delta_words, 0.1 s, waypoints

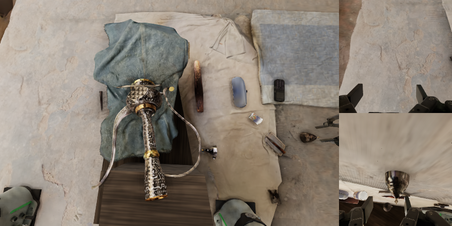R 636 627 33, -79 59 -15, 27 13 -95, 55. L -721 303 82, 3 89 46, 100 -1 -4, 88. Camera 685, -2 98 20, 100 2 0

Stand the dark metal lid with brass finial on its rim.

R up 40 near 10 tipaway 6 ccw 8 close 19
